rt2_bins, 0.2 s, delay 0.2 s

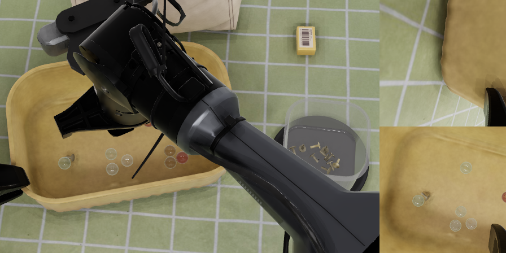R 368 70 94, 20 12 -97, 47 -88 -1, 7. L 299 186 65, 40 -71 -58, 28 -50 82, 13. Camera 14 -15 865, 40 2 -91, 4 -100 -1

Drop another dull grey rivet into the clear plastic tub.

0 128 128 128 128 128 128 250 128 128 128 128 128 128 226
